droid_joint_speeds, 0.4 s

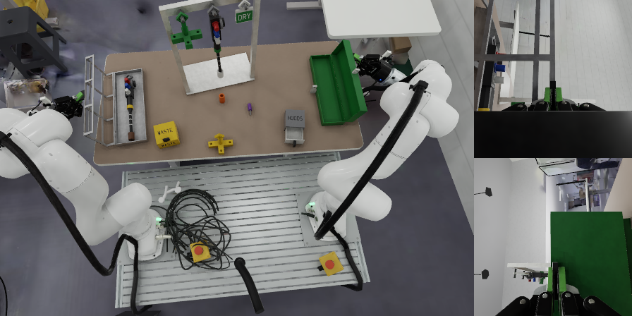R joints -41 43 -1 -99 91 76 -41, 628 -610 107, 56 80 21, 1 25 -97, 7. L joints 33 31 19 -118 -91 65 49, 522 612 140, 60 -77 20, -2 24 97, 8. Camera -182 3 1127, 34 -2 -94, -9 -100 -1

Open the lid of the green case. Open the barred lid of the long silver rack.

[-0.01, 0.00, 0.01, 0.00, 0.00, 0.01, 0.00, 0.55, 0.01, 0.00, 0.00, 0.01, 0.00, 0.00, -0.01, 0.54]
